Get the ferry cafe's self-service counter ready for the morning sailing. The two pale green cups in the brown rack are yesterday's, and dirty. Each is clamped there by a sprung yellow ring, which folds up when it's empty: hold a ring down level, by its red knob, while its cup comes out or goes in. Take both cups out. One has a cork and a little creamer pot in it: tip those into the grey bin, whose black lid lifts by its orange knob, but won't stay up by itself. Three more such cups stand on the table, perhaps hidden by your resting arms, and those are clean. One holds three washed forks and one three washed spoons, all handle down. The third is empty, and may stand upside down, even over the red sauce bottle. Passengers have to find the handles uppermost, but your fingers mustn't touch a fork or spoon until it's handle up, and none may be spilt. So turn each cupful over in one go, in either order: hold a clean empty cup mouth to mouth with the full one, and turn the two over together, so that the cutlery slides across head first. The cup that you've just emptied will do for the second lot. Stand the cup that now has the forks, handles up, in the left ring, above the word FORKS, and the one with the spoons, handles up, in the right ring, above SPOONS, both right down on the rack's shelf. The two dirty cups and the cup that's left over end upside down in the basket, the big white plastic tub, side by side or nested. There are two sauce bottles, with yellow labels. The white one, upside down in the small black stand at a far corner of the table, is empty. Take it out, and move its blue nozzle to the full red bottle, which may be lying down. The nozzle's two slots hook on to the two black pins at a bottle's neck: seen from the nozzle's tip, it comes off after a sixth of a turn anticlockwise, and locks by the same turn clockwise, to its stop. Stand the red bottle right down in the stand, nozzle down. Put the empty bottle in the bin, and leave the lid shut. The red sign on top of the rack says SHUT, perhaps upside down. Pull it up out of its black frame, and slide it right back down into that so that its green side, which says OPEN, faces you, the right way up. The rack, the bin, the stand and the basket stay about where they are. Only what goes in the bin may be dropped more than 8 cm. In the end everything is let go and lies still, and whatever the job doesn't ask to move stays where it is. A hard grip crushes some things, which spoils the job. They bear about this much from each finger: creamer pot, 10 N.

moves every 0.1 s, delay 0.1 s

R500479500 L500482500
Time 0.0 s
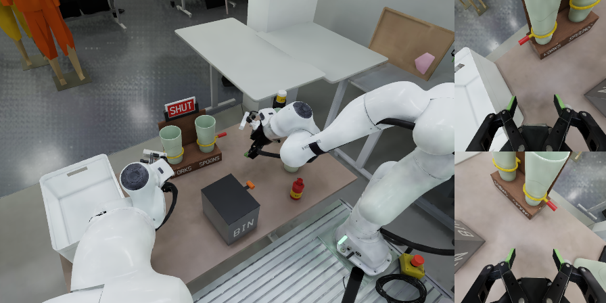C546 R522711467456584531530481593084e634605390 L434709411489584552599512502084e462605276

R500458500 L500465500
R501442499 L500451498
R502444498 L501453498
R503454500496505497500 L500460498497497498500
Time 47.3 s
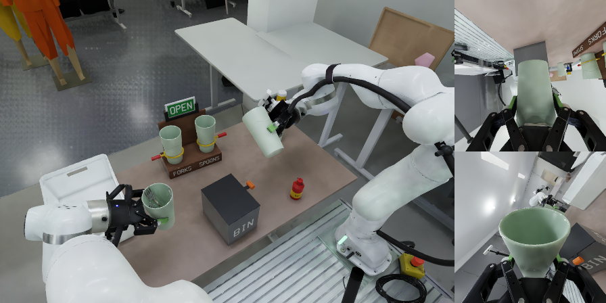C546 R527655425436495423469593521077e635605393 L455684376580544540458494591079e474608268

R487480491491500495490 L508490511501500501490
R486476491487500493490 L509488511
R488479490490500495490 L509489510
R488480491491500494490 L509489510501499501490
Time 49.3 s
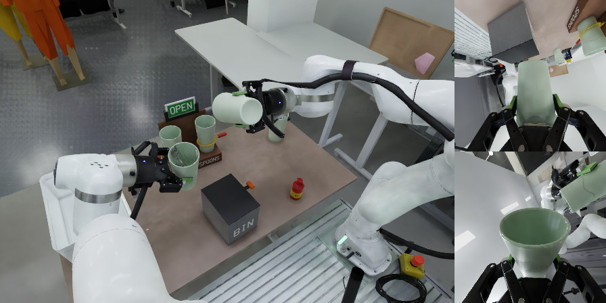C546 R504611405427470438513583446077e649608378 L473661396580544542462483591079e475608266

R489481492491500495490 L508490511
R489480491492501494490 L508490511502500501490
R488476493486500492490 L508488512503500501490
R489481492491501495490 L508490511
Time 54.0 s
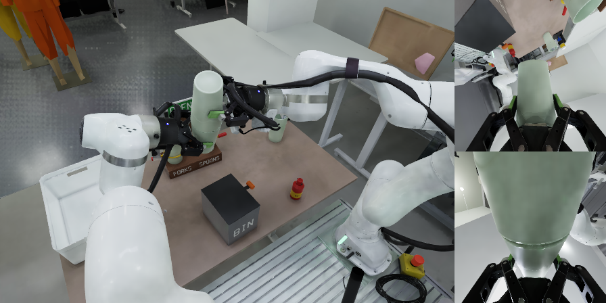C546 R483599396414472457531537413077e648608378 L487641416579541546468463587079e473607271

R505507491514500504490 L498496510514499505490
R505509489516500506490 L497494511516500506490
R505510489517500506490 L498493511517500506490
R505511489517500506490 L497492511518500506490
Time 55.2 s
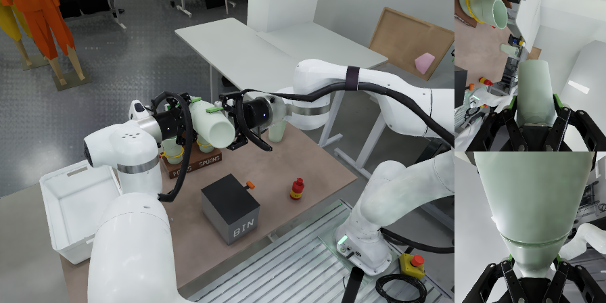C546 R488613384420488441512593466077e649609375 L483629427570516570488407533079e473607269

R502516498518500506490 L500486504518500506490
R501516499517500506490 L500487503518500506490
R501516500517501506490 L500487502517500506490
R501516502517501506490 L501487501517500506490
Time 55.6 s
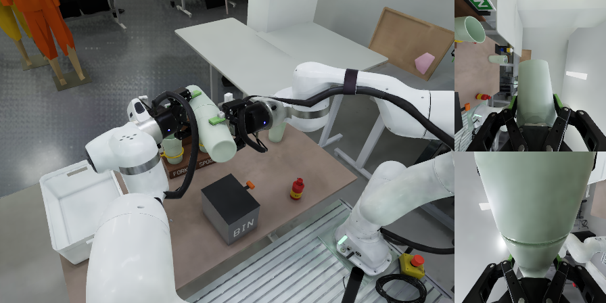C546 R488619383421496439503599489077e648609374 L482624429569505572496401511079e472607268

R500516502517501506490 L501486500518501506490
R500517504518500506490 L501487499518501506490
R499516505518501506490 L501487498517501505490
R498515506517501506490 L502488498517500506490
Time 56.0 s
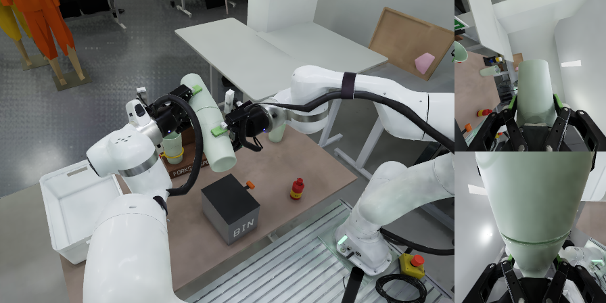C546 R489625383421504439493599516077e648609373 L483617429569493572506402484079e472607268

R497515506517501506490 L503488497518500506490
R497515508517500506490 L503489495517501506490
R497515509517500506490 L503489495517501506490
R496514510517501506490 L503489494517501506490
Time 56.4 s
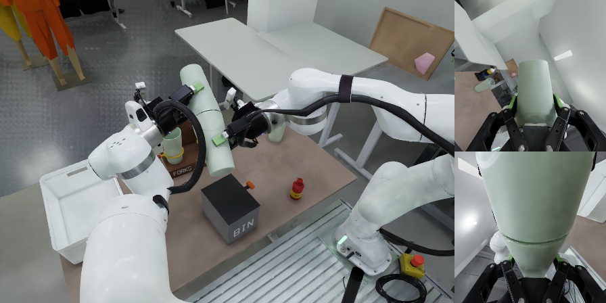C546 R488633386420513441482588543077e646609372 L483611426571479568517412456079e471607269

R496512510518501506490 L504490494517500506490
R496511510518501506490 L504492492517501506490
R495510511517500506490 L504492492517501506490
R494510513517501506490 L503493492518501506490
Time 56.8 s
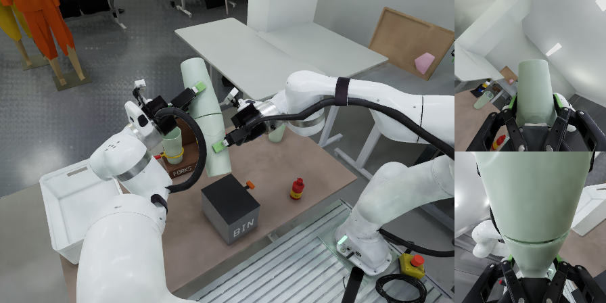C546 R486638389418520446475571565077e645609371 L485605423574469560524429434079e470607269

R494509514517501507490 L504493492517500506490
R495508513517500507490 L505494490517500506490
R495507513517500506490 L505495489517500506490
R494506514518500506490 L504497489517501506490
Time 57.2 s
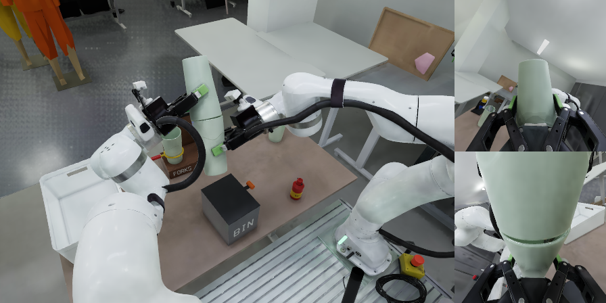C546 R485641394416525452469552580077e643609371 L486602419576462553530449420079e469607271

R493505514518501506490 L504497490517501506490
R493503514517501506490 L505498490517501507490
R494503514515500506490 L505499490515501506490
R495501509509500504490 L504501494509501504490
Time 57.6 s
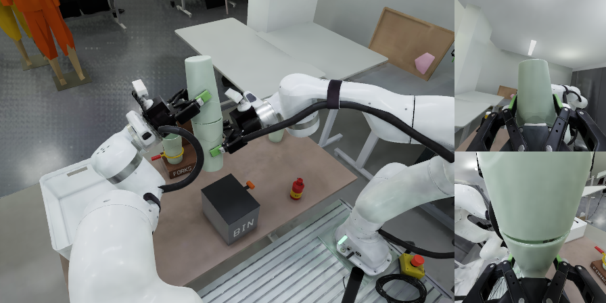C546 R483644400413529459466526590077e641609371 L488599414580457542533474409079e467606272

R496500508507500503490 L503502495507500503490
R496499507509501503490 L503502495508500504490
R496499508509501503490 L503502494508501504490
R497499506506500502490 L501503497505501503490
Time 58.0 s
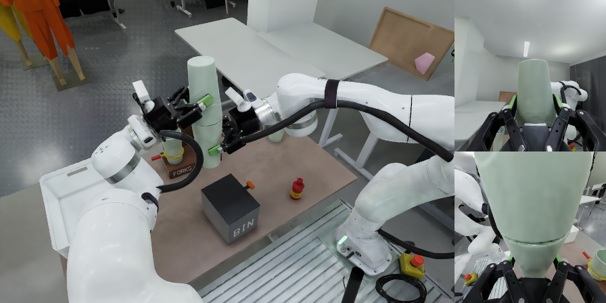C546 R481645403412530463465512593077e640609371 L489599411582456536535488407079e467606273

R497499506505500503490 L501502497505501503490
R497499507507500503490 L502502496507500503490
R497499507506501503490 L502503496506501502490
R498499503503500501490 L501504499
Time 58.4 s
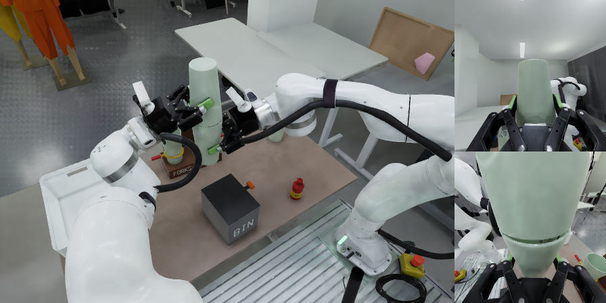C546 R481645405411530465464502593077e639608372 L490598409584456532535499406079e466606274

R499498501 L501503501
R499498501 L501502501
R499498501 L501503501
L501503501
R499498501 L501503501
R499498501 L500502501
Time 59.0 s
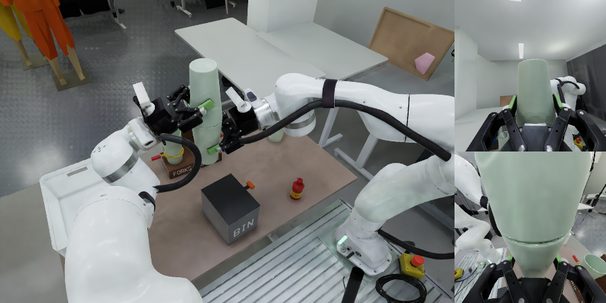C546 R480645406411530466464500593077e639608372 L490599409584455531534500406079e466606275

R500498500 L500502501
R500498500 L500502501
R500498500 L501502500
R500498500
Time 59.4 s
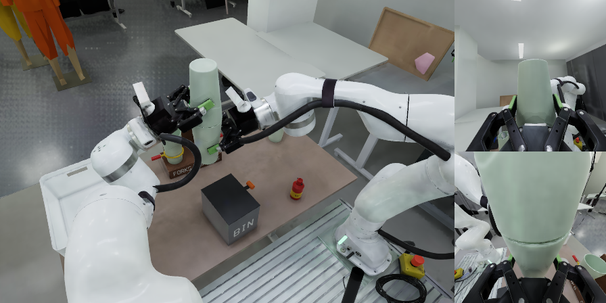C546 R480645406411530466464500593077e639608372 L490599409584456530534500406079e466606275

R500498500
R500498500
R500498500 L500492500
R500498500 L500483500
L500466500
R501506500 L499454499
R501506500 L498466499
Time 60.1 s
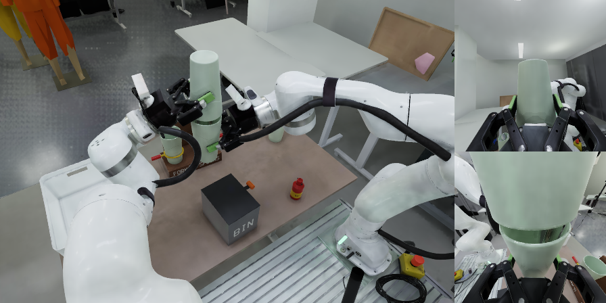C546 R480643406411529466464501593077e639608372 L490591409585456530534500406079e466606274

L499488499
hold
L499496498
L499493499
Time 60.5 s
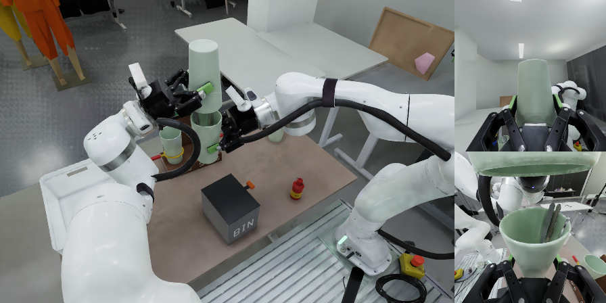C546 R480644406411530466464501593077e639608372 L490587409585457531534500406079e466606273

L499494499
L500496499
L500498500
hold
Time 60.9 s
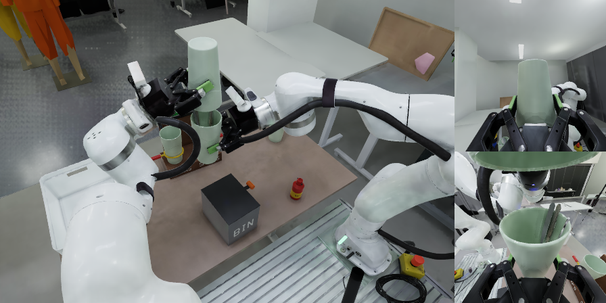C546 R480644406411530466464500593077e639608372 L490586409584456531534500406079e466606273

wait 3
R510508507
R520515514500498500490
R527519516500496500490
R526516515500496500490
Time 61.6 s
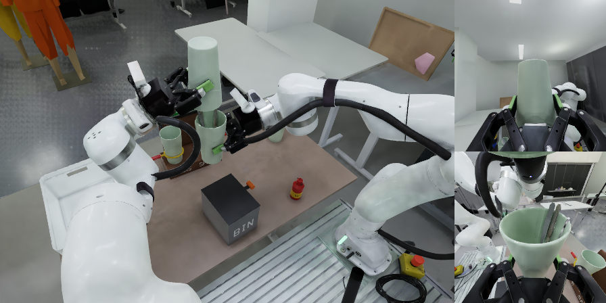C546 R486650411412530464462500593077e641609372 L490585409584456530534500406079e466606273

R525517515500497500490
R526517515500496501490
R526517515500496501490
R525516515499497500490
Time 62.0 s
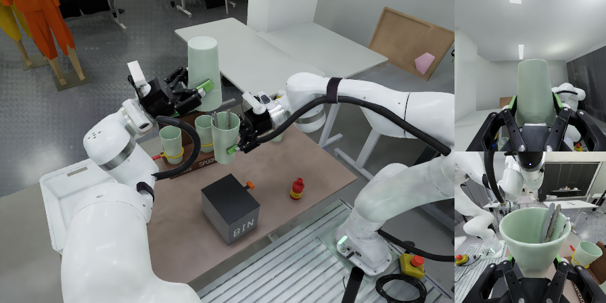C546 R496658418413530460458500591077e643609373 L490585409584456531534500406079e466606273

R526516514500497500490
R527515515500496500490
R527516516500496500490
R525516516500497500490
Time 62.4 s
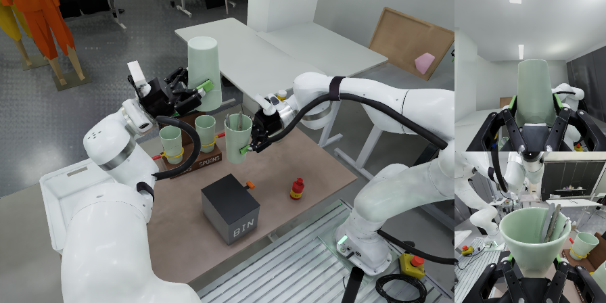C546 R506664423415530457454500589077e644608374 L490585409584456531534500406079e466606273

R525516515499497500490
R526515515499496500490
R526514516500496501490
R526514516500497501490
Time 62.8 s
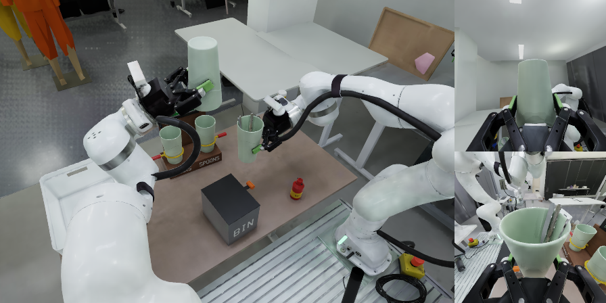C546 R516671430417531453451500587077e643608377 L490585409584456531534500406079e466606273

R526514515500497500490
R527513515500497500490
R526513516499497500490
R526513516499496501490
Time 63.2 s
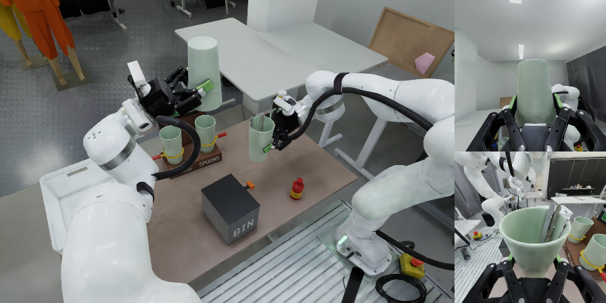C546 R528678438419531450447500585077e641606382 L490585409584456531534500406079e466606273

R526512516500496501490
R527511516500497500490
R527511515500497500490
R527511515499497501490
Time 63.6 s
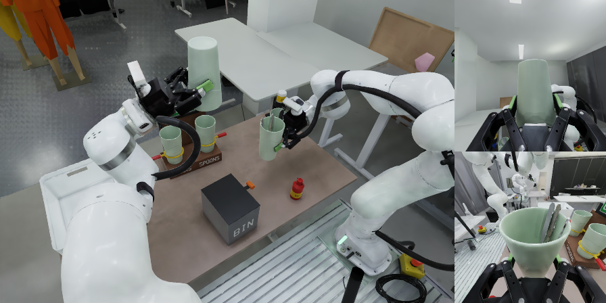C546 R539684445422531447444500583077e638605389 L490585409584456531534500406079e466606273

R527512517499497501490
R527512516500497500490
R526511515500496500490
R526511515499496500490
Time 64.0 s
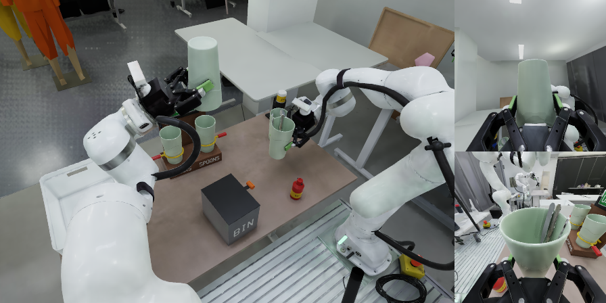C546 R549689452423531444441500581077e636605395 L490585409584456531534500406079e466606273

R526513516499497501490
R526513516500497501490
R526513514
R525514514499497500490
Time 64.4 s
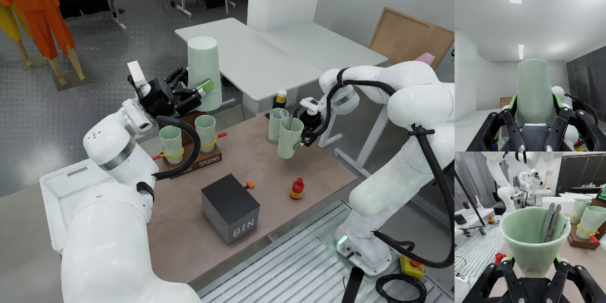C546 R560696459426531441438500578077e633606405 L490585409584456531534500406079e466606273

R524517513499497501490
R522518513499497501490
R519522511499497501490
R517523509500497501490
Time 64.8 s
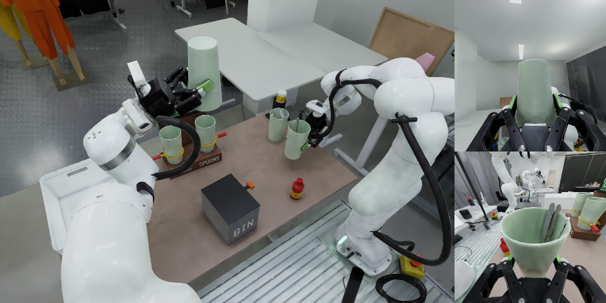C546 R569705465428531438435500576077e629608416 L490585409584456531534500406079e466606273

R510526506
R505524502499498500490
R502518500
R500513500
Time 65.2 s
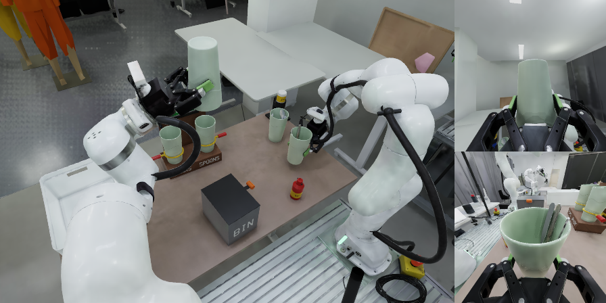C546 R573717467430531436432501574077e626612426 L490585409584456531534500406079e466606273

R500510500
R500510499
R499509500
R499505500
